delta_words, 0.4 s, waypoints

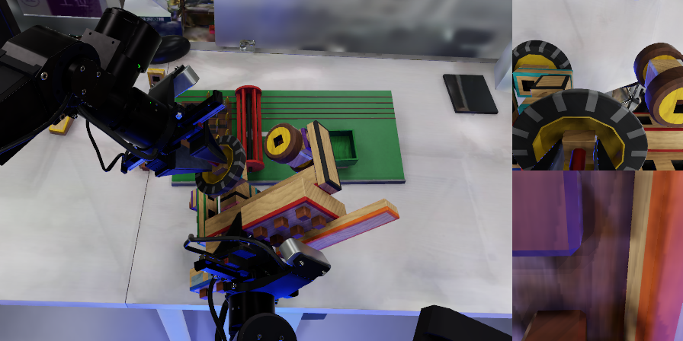R 14 540 287, -4 -4 100, 68 73 6, 31. L -34 474 343, 68 73 6, 73 -68 5, 19. Camera 701, 4 82 57, 100 -4 0

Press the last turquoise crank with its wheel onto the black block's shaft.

R down 1 tipaway 0 close 31 L left 1 down 3 away 2 tipaway 0 close 19
